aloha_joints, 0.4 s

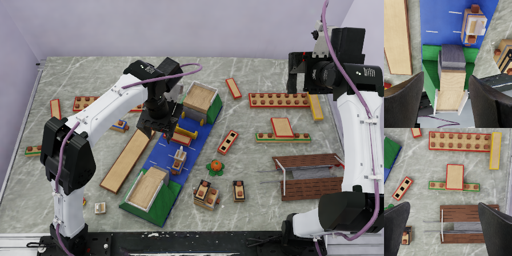R joints -5 82 97 -62 -5 -5, 349 -324 320, 70 2 -71, 3 -100 0, 87. L joints -38 111 105 -78 2 -19, 284 70 162, 8 -12 -99, -32 -94 8, 57. Camera -189 9 974, 52 -4 -85, -2 -100 3
[-0.670, 1.944, 1.833, -1.365, 0.043, -0.331, 0.66, -0.092, 1.424, 1.691, -1.089, -0.080, -0.079, 1.00]

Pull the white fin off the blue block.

[-0.779, 2.135, 2.018, -1.471, 0.017, -0.395, 0.66, -0.092, 1.424, 1.691, -1.089, -0.080, -0.079, 1.00]
